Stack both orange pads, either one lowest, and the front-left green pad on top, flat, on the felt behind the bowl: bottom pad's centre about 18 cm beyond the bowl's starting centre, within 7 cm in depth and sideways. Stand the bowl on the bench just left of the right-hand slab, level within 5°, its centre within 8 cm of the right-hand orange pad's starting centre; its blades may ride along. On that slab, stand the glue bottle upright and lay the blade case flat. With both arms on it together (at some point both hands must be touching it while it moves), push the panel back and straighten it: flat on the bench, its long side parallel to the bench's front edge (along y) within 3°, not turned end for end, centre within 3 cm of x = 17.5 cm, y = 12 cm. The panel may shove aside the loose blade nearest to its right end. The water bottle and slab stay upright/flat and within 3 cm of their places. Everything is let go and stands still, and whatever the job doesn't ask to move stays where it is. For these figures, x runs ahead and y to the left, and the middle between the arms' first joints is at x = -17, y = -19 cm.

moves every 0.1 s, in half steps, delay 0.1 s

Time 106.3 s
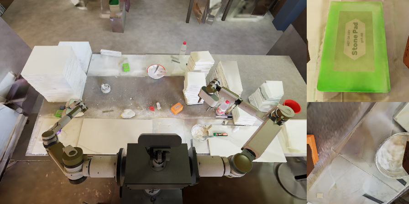C558 R614784419500600500563500422083 L314834425430571505507500600084

L490512501
L493508500
L497506501
L497504501
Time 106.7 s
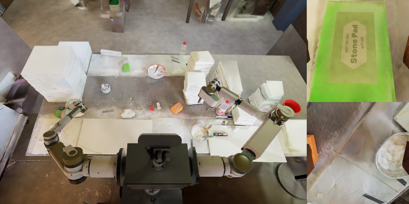C558 R614784419500600500563500422083 L312836425429571505507500600084

L500500500500500500460
L500500500500500500460
L500500500500500500460
L500500500500500500460
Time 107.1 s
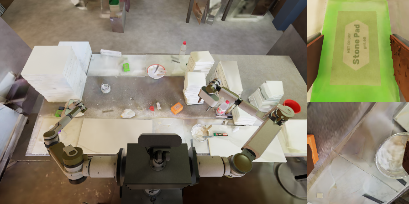C558 R614784419500600500563500422083 L312837425429571505507500600053

L500500500500500500460
L500500500500500500460
L500482500
L500462500
